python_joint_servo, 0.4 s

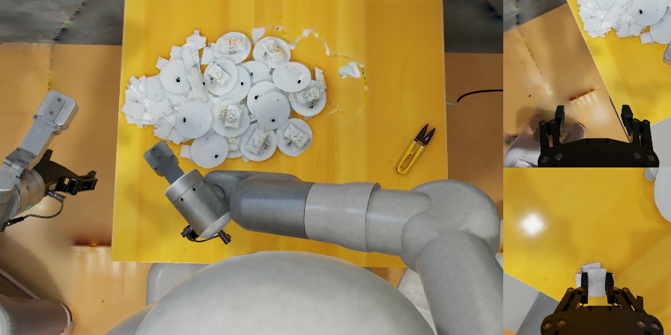R joints 45 -5 -102 -64 117 44 -59, 238 98 21, 0 -1 -100, 65 -76 1, 20. L joints 29 49 -7 -123 -33 65 -13, 302 315 173, 36 -15 -92, -40 -91 -1, 69. Camera 124 22 1261, 17 1 -99, 4 -100 0
right.servo_j([0.779, -0.095, -1.777, -1.115, 2.040, 0.768, -1.027])
right.gripper.move(0.020)
left.servo_j([0.508, 0.860, -0.122, -2.147, -0.573, 1.141, -0.234])
left.gripper.move(0.069)

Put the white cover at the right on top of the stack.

right.servo_j([0.772, -0.093, -1.764, -1.114, 2.035, 0.775, -1.035])
right.gripper.move(0.016)
